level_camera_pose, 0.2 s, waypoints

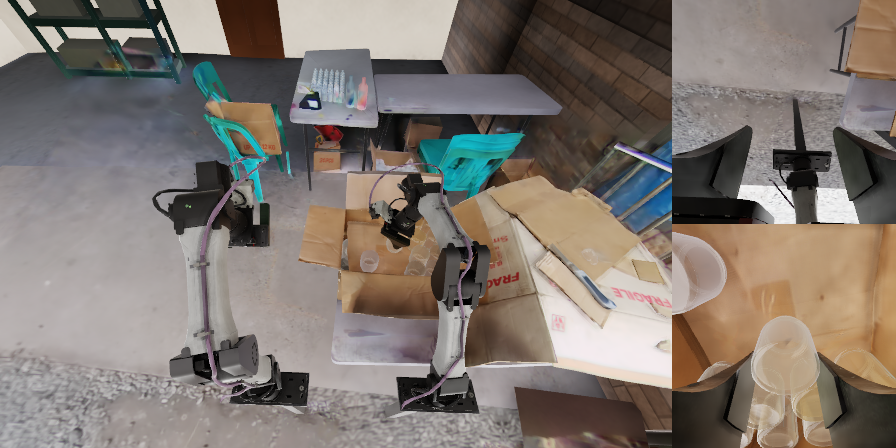R 208 752 526, -36 92 12, 27 -2 96, 57. L -223 556 377, 0 87 50, 100 0 0, 87. Camera 958, 0 79 62, 100 0 0
R552688381464592512527498596057 L444639344500587550600500500087

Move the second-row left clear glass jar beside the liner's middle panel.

R546685381468593518551501586038
